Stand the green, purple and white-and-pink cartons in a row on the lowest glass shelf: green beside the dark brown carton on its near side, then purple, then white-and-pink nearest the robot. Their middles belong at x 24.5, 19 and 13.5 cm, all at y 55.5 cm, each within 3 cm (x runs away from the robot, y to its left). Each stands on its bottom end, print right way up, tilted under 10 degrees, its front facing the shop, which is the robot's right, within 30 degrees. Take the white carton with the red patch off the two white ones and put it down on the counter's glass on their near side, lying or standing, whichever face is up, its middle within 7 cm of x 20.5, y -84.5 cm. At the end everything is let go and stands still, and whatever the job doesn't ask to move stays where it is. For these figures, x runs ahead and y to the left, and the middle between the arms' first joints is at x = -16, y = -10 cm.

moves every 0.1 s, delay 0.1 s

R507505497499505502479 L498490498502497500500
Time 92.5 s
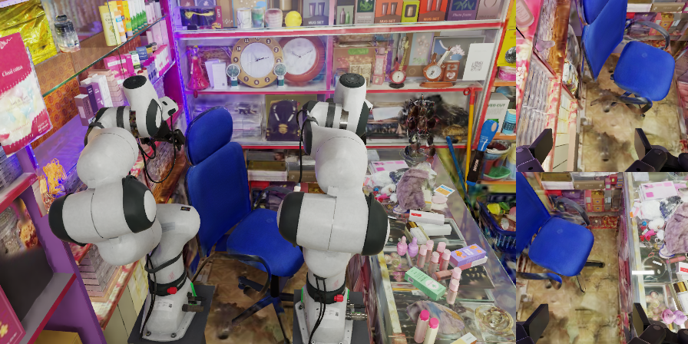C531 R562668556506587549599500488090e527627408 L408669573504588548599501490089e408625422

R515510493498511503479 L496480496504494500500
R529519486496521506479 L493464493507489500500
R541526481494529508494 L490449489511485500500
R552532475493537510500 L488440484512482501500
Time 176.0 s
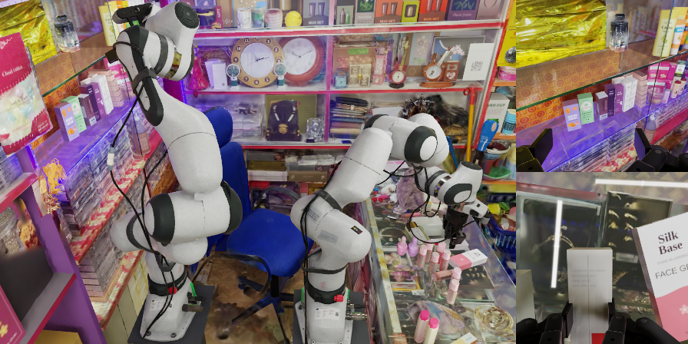C531 R673775549499600500503500400038e592633508 L390578554430540559564500577089e455634429

R514502508
R514502508
R513502507
R511502505
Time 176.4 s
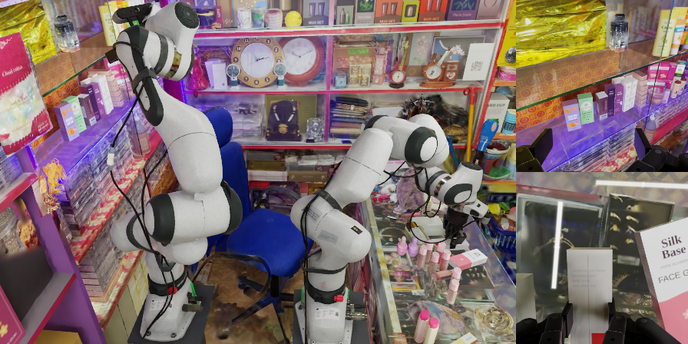C531 R674775550499600500503500400038e592634509 L390578554430540559564500577089e455634429

R510502505
R510502504
R510502504
R510502504
R509502504
R509502504
R508502504
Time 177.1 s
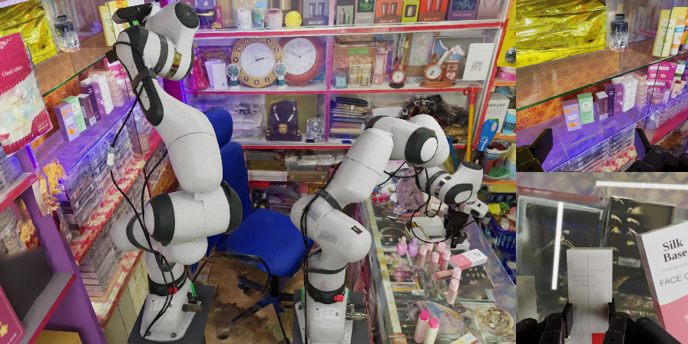C531 R674775550499600500503500400038e593634509 L390578554430540559564500577089e455634429

R507502503
R506502503
R506502502
R505502502
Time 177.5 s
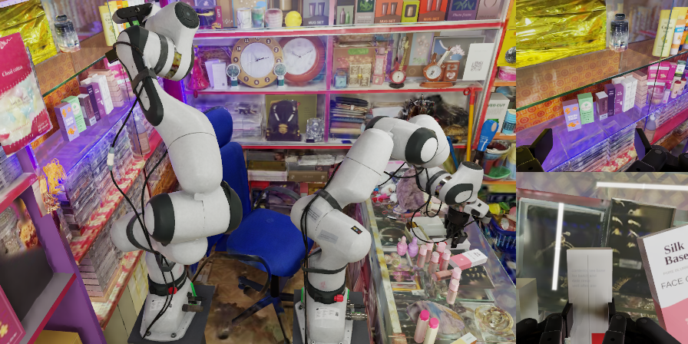C531 R675775551500600500503500400038e593635509 L390578554430540559564500577089e455634429

R504502502
R503502501
R503502501
R503502501
R502502500
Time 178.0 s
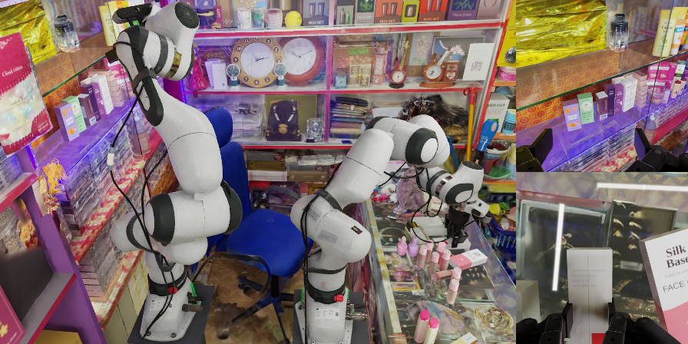C531 R676775551500600500503500400038e593635509 L390578554430540559564500577089e455634429

R502502500
R501502499
R501502499
R501502499
R501502499
hold
R500502499
R500502499
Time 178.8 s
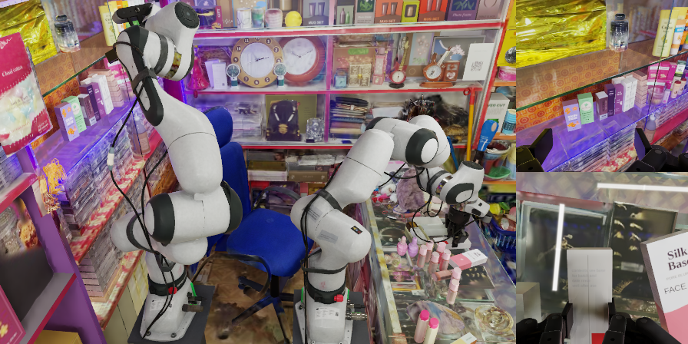C531 R676775552500600500503500400038e593635509 L390578554430540559564500577089e455634429

hold
hold
hold
R500501499500500500524
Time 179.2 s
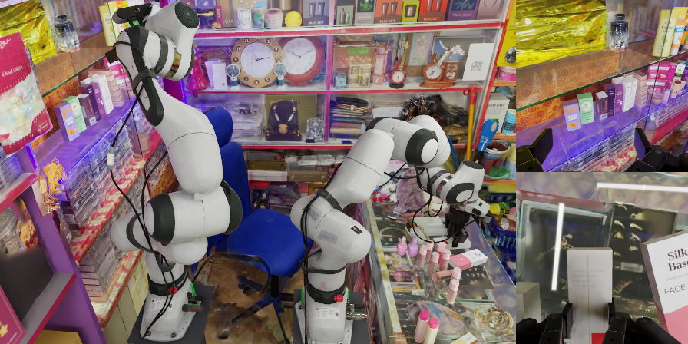C531 R676775552500600500504500400038e593635509 L390578554430540559564500577089e455634429

R500501499500500500524
R500501499500500500524
R500501499500500500518
R501498501500500500505
